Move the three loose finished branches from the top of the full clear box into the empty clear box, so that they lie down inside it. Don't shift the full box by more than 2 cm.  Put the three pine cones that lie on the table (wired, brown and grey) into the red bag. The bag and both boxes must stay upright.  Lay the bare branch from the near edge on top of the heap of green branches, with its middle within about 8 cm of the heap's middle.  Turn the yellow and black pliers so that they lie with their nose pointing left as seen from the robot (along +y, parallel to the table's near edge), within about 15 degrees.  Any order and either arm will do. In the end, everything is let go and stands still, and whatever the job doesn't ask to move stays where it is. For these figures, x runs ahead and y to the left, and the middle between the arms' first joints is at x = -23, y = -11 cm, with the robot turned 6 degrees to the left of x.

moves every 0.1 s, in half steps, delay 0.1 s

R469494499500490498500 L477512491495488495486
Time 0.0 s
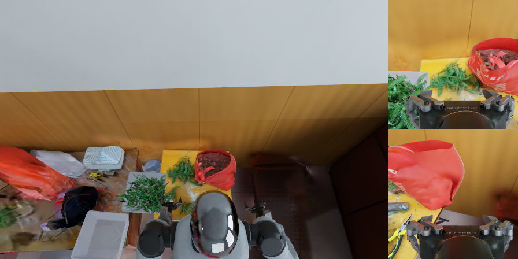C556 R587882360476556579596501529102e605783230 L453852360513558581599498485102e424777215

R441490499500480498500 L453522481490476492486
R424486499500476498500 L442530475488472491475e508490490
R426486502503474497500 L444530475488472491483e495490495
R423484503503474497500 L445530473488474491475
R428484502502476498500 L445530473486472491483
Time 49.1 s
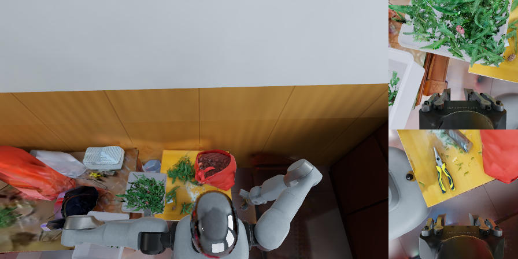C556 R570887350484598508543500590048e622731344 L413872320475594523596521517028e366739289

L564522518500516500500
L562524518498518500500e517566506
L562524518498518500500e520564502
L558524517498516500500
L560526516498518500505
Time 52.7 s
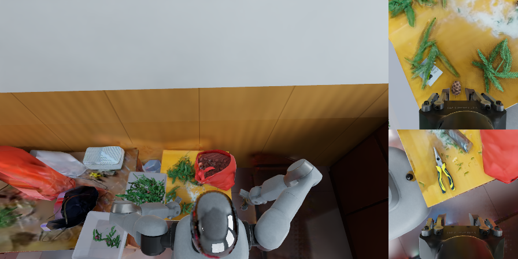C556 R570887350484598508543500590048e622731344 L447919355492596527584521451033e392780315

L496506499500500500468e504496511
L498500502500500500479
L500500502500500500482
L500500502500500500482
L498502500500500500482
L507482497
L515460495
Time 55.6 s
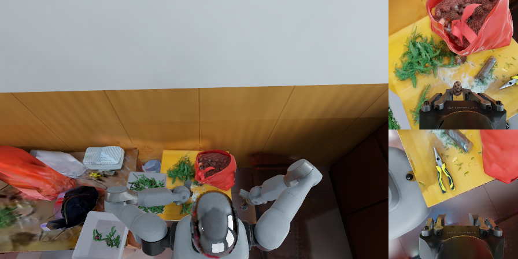C556 R570887350484598508543500590048e622731344 L480868374512592538584511447020e388764328

L536478543503502495490
L528480539503500495490e517480535
L527486537503500495490e518476539
L534486549503502495490
L525490534
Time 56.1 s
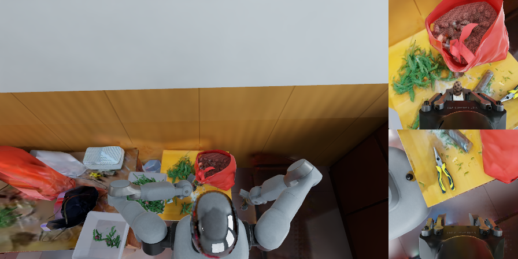C556 R570887350484598508543500590048e622731344 L489862384517590540584508446020e393761336

L525492536503502497490
L535494545503502497490e529488535
L544490559505502495490e536484543
L542494561505502495490
L538502558505500495490
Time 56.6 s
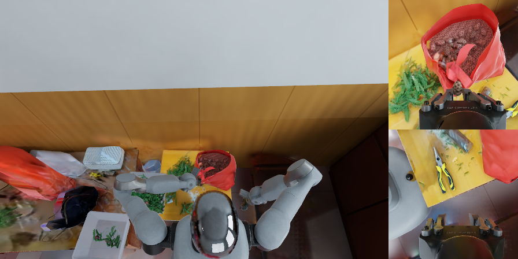C556 R570887350484598508543500590048e622731344 L498860396522588543583506445020e400759343

L540502560506500493490
L542502559506502493490e538492531
L540500560505500495490e540488533
L540500560503500495490
L540502558503502495490
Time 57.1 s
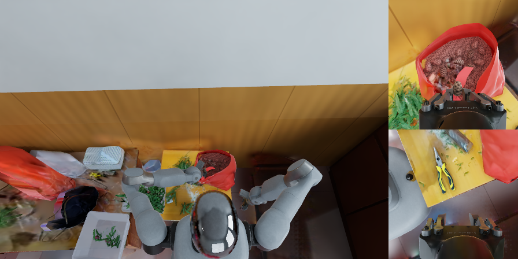C556 R570887350484598508543500590048e622731344 L510860409528585545583503444020e409759350

L537502562505502495490
L539500562505500495490
L539502562505500495490
L542502561505500495490
L536512559503500495490
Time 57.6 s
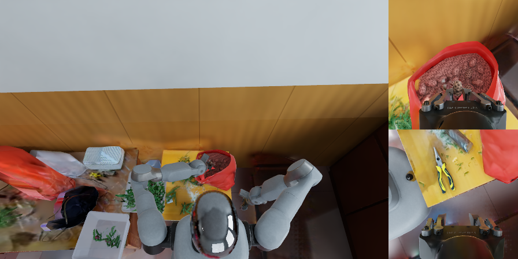C556 R570887350484598508543500590048e622731344 L520860422532582548582502442020e419760355

L536518559503500495490e553502518
L528532558505500497490e556508515
L527542551
L518556541
L513564536500498500490
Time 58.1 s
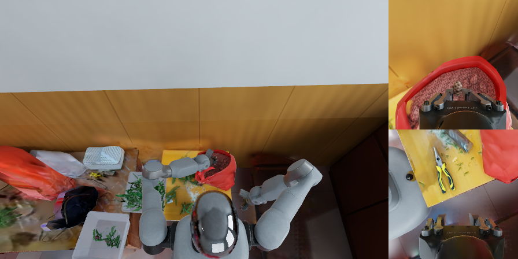C556 R570887350484598508543500590048e622731344 L531868436536579550581500441020e434763358

L506564530
L501556525
L500546518
L498528510e519524488
L498522508e515522487
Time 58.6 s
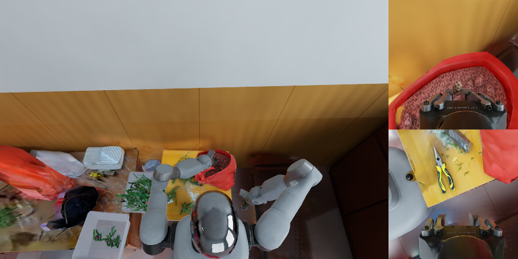C556 R570887350484598508543500590048e622731344 L533879441536579550581500441020e445769357

L505522507
L505524505
L503520505
L499520504
L501518504
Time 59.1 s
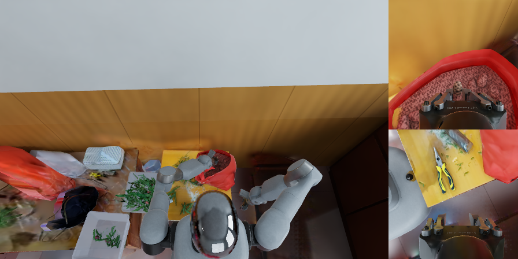C556 R570887350484598508543500590048e622731344 L534883443536579550581500442020e450773355

L503518505
L503518503
L500512500
L498506500
hold
